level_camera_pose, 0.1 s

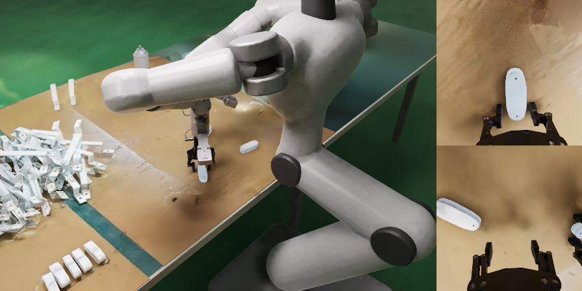R -80 820 1203, 0 100 -1, 16 -1 -99, 61. L -59 861 1081, 0 100 0, -99 0 -17, 43. Camera 876, 0 58 81, 100 0 0
R480705551500600499516499401061 L485715520500600500401500483043

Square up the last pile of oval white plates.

R480705551500600500517500401062 L485715521500600500401500483040
